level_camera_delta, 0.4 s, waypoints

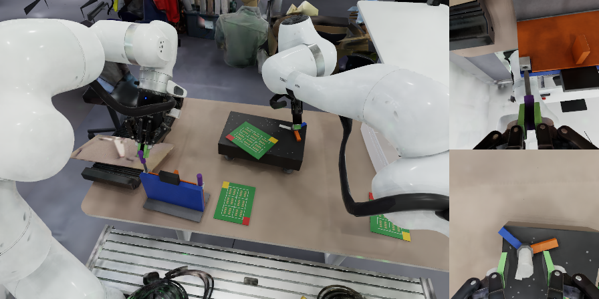R 245 659 695, 21 98 -4, -15 -1 -99, 50. L -226 603 508, -18 71 -68, 97 0 -26, 13. Camera 798, 0 76 65, 100 0 0

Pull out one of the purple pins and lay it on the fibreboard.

R500501501500500500499 L498488498500501500487
